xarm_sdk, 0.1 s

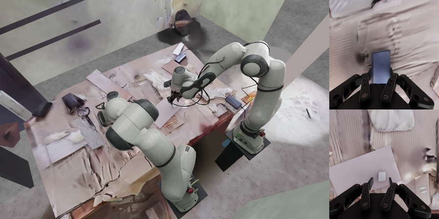R 492 -35 81, 6 1 -100, -9 -100 -1, 55. L 581 384 46, 9 2 -100, 96 -28 8, 57. Camera -126 472 1154, 47 -31 -83, -56 -83 0
right.set_servo_cartesian([492.3, -34.8, 81.5, -179.2, -3.6, -5.1])
right.set_gripper_position(529)
left.set_servo_cartesian([581.0, 384.4, 46.4, 175.5, -2.3, 73.8])
left.set_gripper_position(550)

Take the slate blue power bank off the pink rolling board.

right.set_servo_cartesian([489.7, -31.7, 69.5, -179.1, -3.7, -5.0])
left.set_servo_cartesian([581.0, 384.1, 46.4, 175.3, -2.8, 73.8])
left.set_gripper_position(746)
